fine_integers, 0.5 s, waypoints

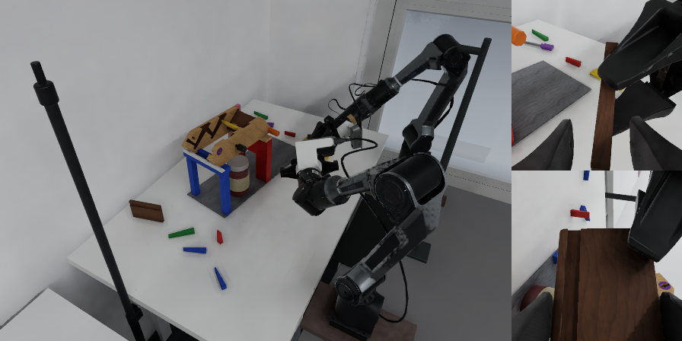R 242 -16 177, 37 87 -33, 6 33 94, 63. L 234 40 186, 39 -88 -26, -87 -44 21, 33. Camera -27 787 775, 38 -68 -63, -87 -49 0
24249,-1577,17691,3835,23215,16263,6270,23373,3953,18640,17991,-9153,12020,3291

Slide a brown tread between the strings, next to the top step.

24263,-1587,17651,3838,23216,16258,2133,24303,1290,18263,17255,-9934,11840,3174
